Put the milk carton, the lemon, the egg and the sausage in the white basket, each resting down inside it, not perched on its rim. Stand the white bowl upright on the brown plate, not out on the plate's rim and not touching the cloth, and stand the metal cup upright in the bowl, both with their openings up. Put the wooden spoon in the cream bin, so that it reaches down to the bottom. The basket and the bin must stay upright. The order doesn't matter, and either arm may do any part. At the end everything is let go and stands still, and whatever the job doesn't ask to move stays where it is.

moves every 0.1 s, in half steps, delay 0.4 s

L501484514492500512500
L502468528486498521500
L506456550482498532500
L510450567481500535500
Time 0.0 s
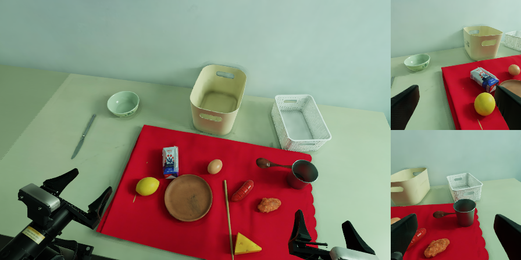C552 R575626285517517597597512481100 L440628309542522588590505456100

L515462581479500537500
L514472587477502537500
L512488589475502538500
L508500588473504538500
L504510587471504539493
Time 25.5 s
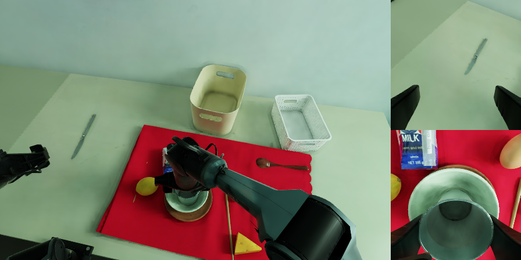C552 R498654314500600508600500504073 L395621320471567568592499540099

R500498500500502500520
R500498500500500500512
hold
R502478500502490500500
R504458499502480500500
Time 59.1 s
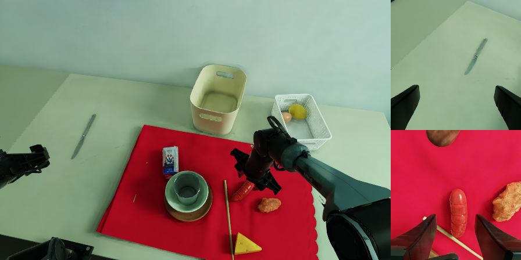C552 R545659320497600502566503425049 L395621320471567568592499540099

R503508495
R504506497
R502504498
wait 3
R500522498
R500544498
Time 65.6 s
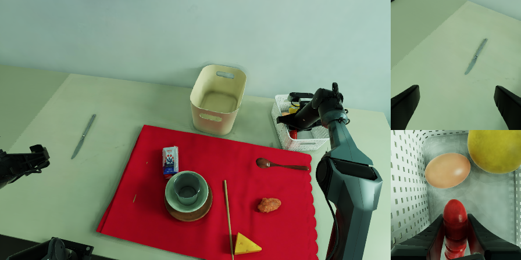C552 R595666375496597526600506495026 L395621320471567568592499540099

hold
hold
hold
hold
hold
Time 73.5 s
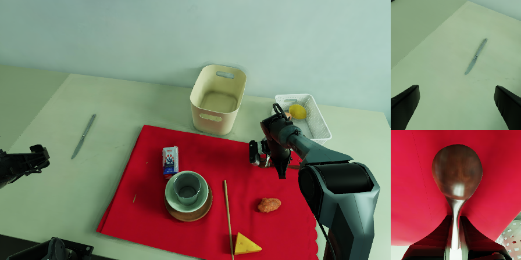C552 R579671340538593495515499599008 L395621320471567568592499540099

hold
hold
hold
R495486505504500499500
R492468510508500498500
R485442517514500499500
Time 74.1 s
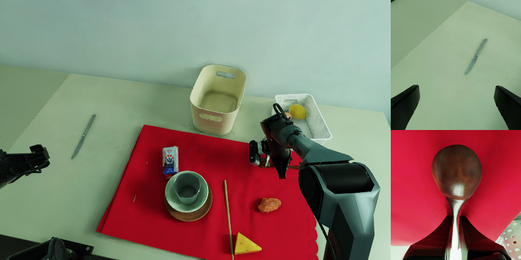C552 R579671340537593495515499599008 L395621320471567568592499540099

R479418525520502500500
R474394530526502499500
R468382533531504500500
R466380534533506501500
R466382534535506503500
R463386536537510509500
R458390542539512512500
R451396547539514519500
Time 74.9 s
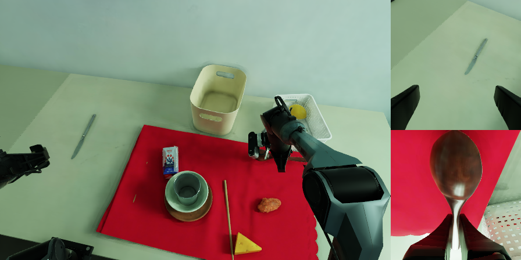C552 R575659345537593506516487598008 L395621320471567568592499540099

R443402551537514523500
R440408555537514529500
R436412556536514533500
R434416557534514536500
R433420559532514538500
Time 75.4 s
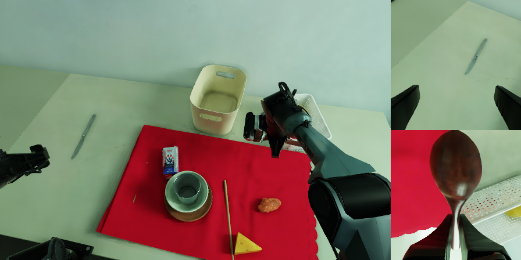C552 R569646352532592521524471593008 L395621320471567568592499540099

R431422561533512540500
R433422559531512543500
R432418557531512543500
R434416555531512543500
R440414555532514544500
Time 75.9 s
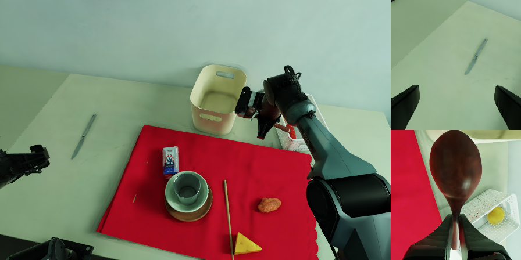C552 R557633364512592537543461582008 L395621320471567568592499540099

R442414555532514544500
R443416559532512544500
R444416563530512545500
R444422567530510545500
R445426569530510547500
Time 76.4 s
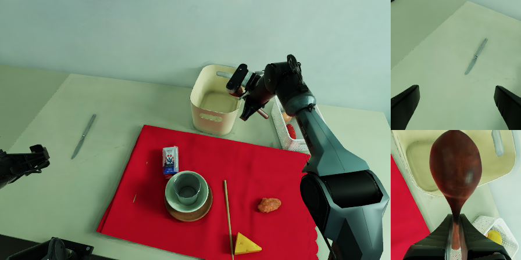C552 R545624376491585552560463571008 L395621320471567568592499540099

R446440573528508545500
R444450575528508545500
R447470568525508540500
R448486562522506536500
R449502551518504529500
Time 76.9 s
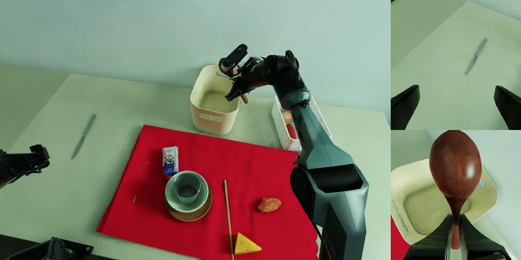C552 R536618389474572564573472562008 L395621320471567568592499540099

R451512541517504521500
R454518532513504516500
R453522528513502512500
R454530524510500508500
R456530523509500506500
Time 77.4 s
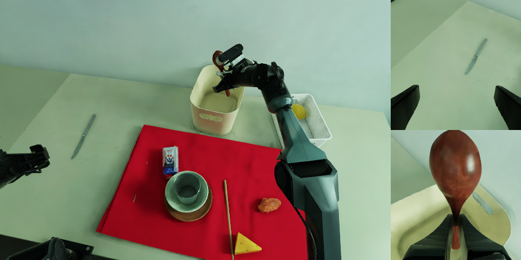C552 R528626404463558573583485554008 L395621320471567568592499540099

R466500515511500504500
R468490513511500504500
R470486512513500503500
R470486512513500503500
R473478508511500504500
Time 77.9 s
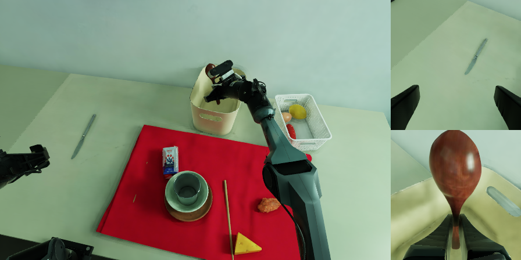C552 R522641408462557573584488553008 L395621320471567568592499540099

R473474506511500504500
R475468507511498504500
R475470507511498504500
R475472505509498504500
R476476503509498502500
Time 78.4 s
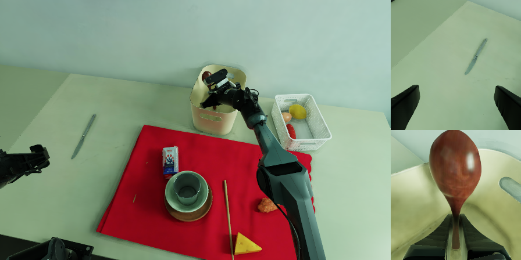C552 R519650410463556574584487552008 L395621320471567568592499540099

R476480503507498503500
R476484503506498501500
R476488501
R479488498
R481488496
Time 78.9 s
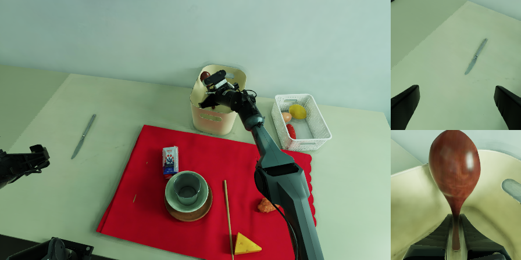C552 R518650411462553576585487551008 L395621320471567568592499540099

R481488496
R481488496
R481488496
R481488496
R483488495
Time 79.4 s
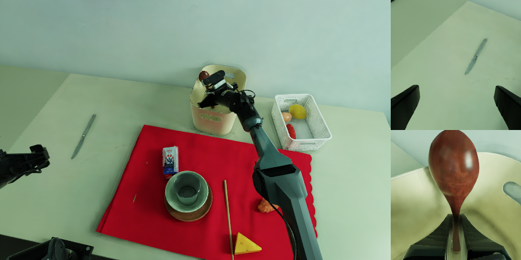C552 R517650412462552577585486551008 L395621320471567568592499540099

R487488495
R493490495
R500490498
R502490500
R502490500
R502490500
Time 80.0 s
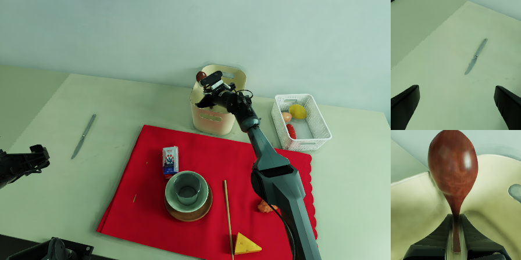C552 R515650411462552576584486552008 L395621320471567568592499540099

R502492502
R502492502
R500492502
R500492502
R502492502
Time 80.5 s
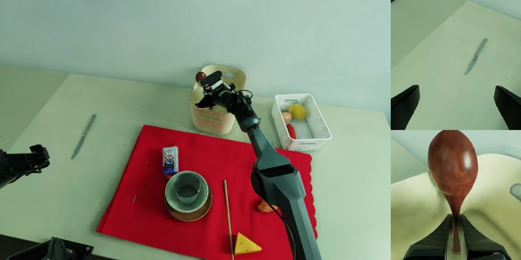C552 R515650411462552576584486552008 L395621320471567568592499540099

R500494502
R500494502
R500494502
R500494502
R500496502
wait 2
R500506500
R502506500
R502506500
R502508500
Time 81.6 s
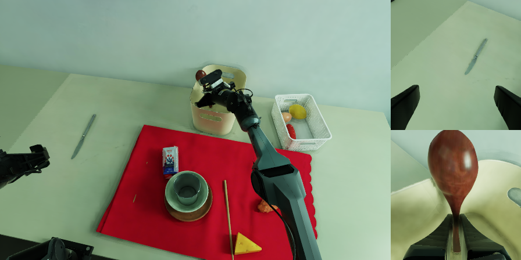C552 R515648411461551577584486552008 L395621320471567568592499540099

R500508500498500500530
R500506500498500500530
R500504500498500500519
hold
R502478491
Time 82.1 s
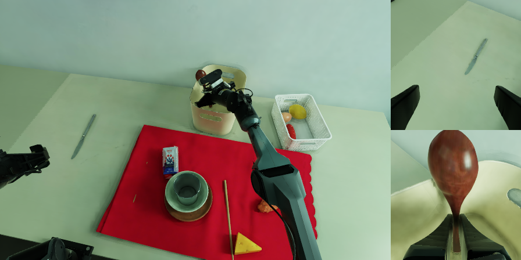C552 R515648411461551577584486552013 L395621320471567568592499540099

R505458483
R509434474501502504500
R508408470502504508500
R504402462499506513500
R499406457495508515500
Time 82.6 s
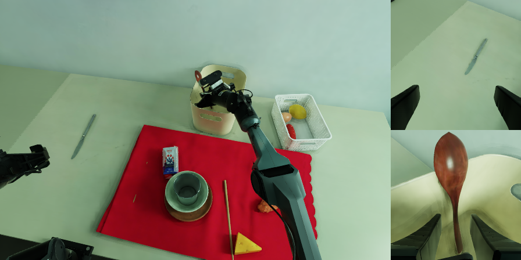C552 R515650409461555574584487553036 L395621320471567568592499540099

R487422448488508519500
R473436438484506520500
R457458429479502515500
R450474425474500512500
R447488423473498506511
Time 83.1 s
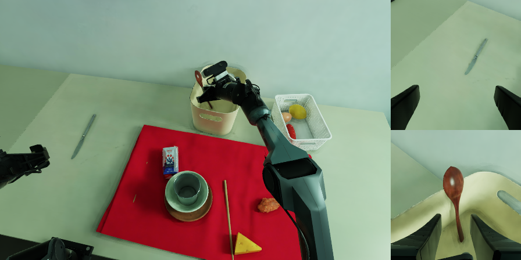C552 R516633402461554574587495550036 L395621320471567568592499540099

R449494423472498504511
R453500422474500501512
R455504422473500499508
R459510421475502497511
R463512420474502495508
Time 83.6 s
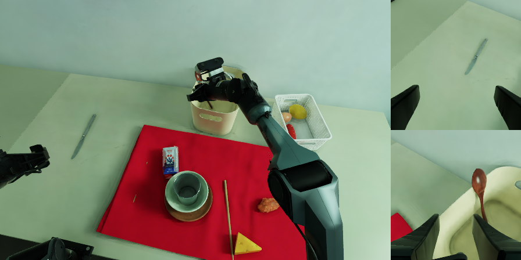C552 R508628389457562566587509548044 L395621320471567568592499540099

R469516419474504493511
R473518418474504491508
R477520417476506491512
R480522414475508489508
R482524416477510486511
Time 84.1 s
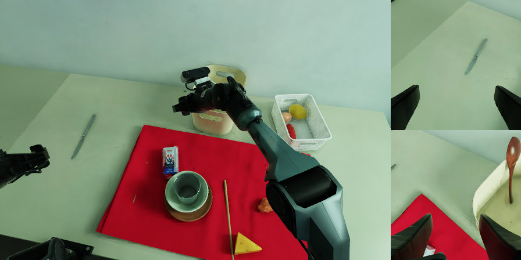C552 R498630372459574553588517545064 L395621320471567568592499540099

R486526415477510486508
R489530417478512482507
R489532417477516480500
R488534421479522476500
R486538423480528473500
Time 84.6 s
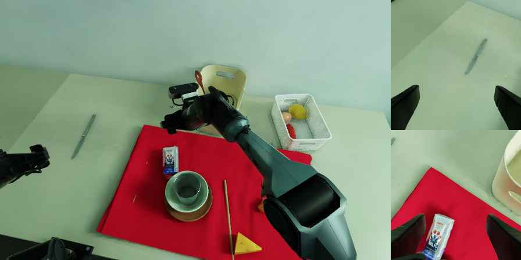C552 R493636355468586541591516537082 L395621320471567568592499540099

R481544441485532475500
R482550461489532478500
R483548475492530481500
R491532488496520489500
R493526495499512494500
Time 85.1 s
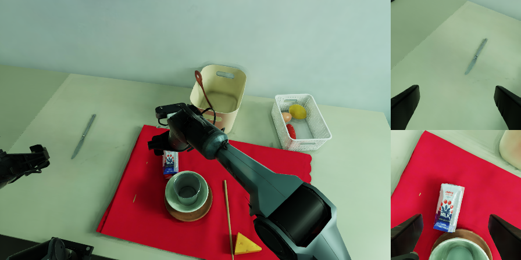C552 R489642339487594532597506522085 L395621320471567568592499540099

R495524503499506496500
R493524506
R493522506500504498500
R493520504
R491518504
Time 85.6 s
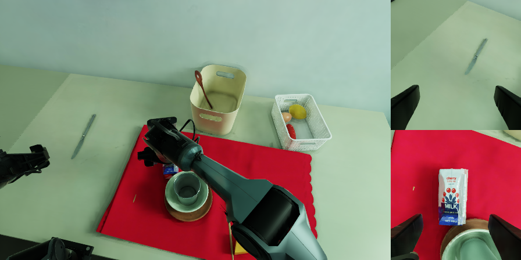C552 R486650335499596529600499509085 L395621320471567568592499540099

R489516504502502500500
R489516504
R491510506
R493506506
R495502505
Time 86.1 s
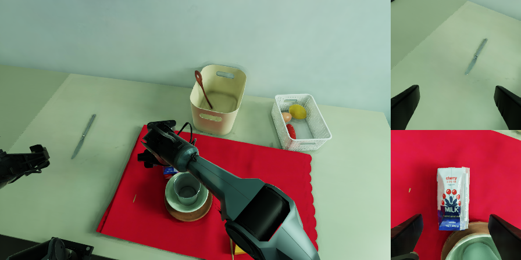C552 R485654336501596528600497507085 L395621320471567568592499540099

R497502505
R497502505
R496502503
hold
hold
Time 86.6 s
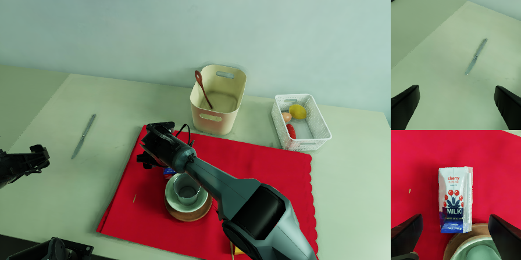C552 R484655336501596529600497506085 L395621320471567568592499540099

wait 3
R500522508498502498500
R499544516
R500560520
R503568522
R506544517500502498494
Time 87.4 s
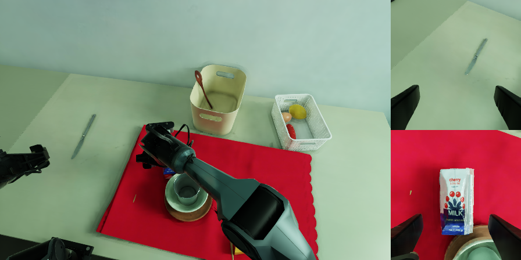C552 R483656337500596530600498506085 L395621320471567568592499540099

R507520513500502498494
R506502507500502500489
R505496505500502500489
R509498504500502500489
R509498504500502500489
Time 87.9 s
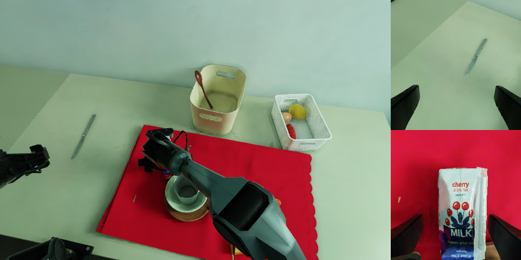C552 R482667339502596528600496507081 L395621320471567568592499540099

R507498503500502500489
R504498501500500500489
R502498500500500500489
R502498500500500500489
R502498498500500500489
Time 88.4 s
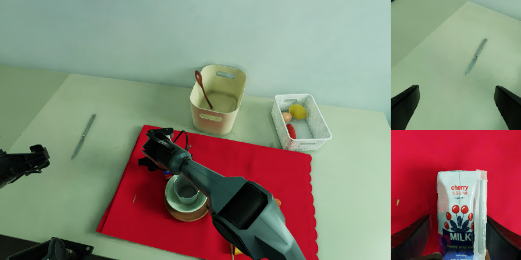C552 R483667340502596528600496506059 L395621320471567568592499540099

R500498498498500500489
R500498498498500500489
R500498498500500500494
R500498498500500500494
R507484503500500500494
